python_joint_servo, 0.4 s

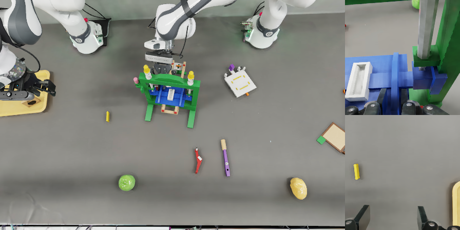R joints -9 -15 9 -131 2 117 1, 468 -514 303, 0 0 -100, 0 -100 0, 60. L joints -34 28 -35 -115 87 129 -117, 371 -49 154, 72 -11 -68, -18 -98 -4, 19. Camera 827 39 1061, -32 -4 -95, 0 100 -4
right.servo_j([-0.159, -0.259, 0.165, -2.288, 0.029, 2.040, 0.020])
right.gripper.move(0.060)
left.servo_j([-0.590, 0.494, -0.613, -2.004, 1.523, 2.253, -2.048])
left.gripper.move(0.019)

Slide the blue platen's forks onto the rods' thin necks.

left.servo_j([-0.545, 0.346, -0.688, -2.061, 1.318, 2.247, -1.900])
